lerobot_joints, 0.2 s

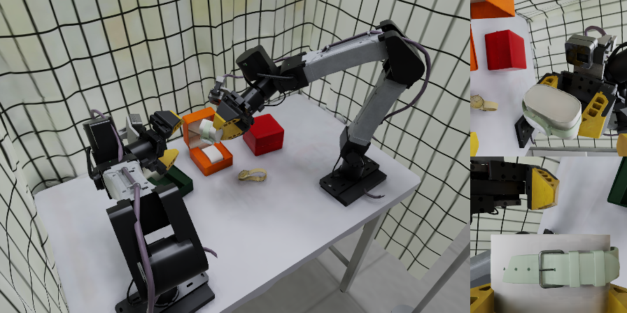R joints 43 77 51 -9 -43 46, 189 25 224, -4 91 -41, 32 -38 -87, 60. L joints -6 54 29 -3 70 -53, 215 132 236, 22 -96 -17, -15 -20 97, 93. Camera -374 388 750, 59 -43 -68, -59 -81 0
{"right_j1.pos": 43.0, "right_j2.pos": 77.1, "right_j3.pos": 51.0, "right_j4.pos": -9.4, "right_j5.pos": -43.5, "right_j6.pos": 46.2, "right_grip.pos": 63, "left_j1.pos": -5.7, "left_j2.pos": 54.2, "left_j3.pos": 29.5, "left_j4.pos": -2.5, "left_j5.pos": 69.8, "left_j6.pos": -53.5, "left_grip.pos": 99}

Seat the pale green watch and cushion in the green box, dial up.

{"right_j1.pos": 40.9, "right_j2.pos": 72.2, "right_j3.pos": 41.7, "right_j4.pos": 6.4, "right_j5.pos": -44.1, "right_j6.pos": 64.7, "right_grip.pos": 53, "left_j1.pos": -11.0, "left_j2.pos": 56.1, "left_j3.pos": 25.6, "left_j4.pos": 13.8, "left_j5.pos": 65.9, "left_j6.pos": -72.0, "left_grip.pos": 100}
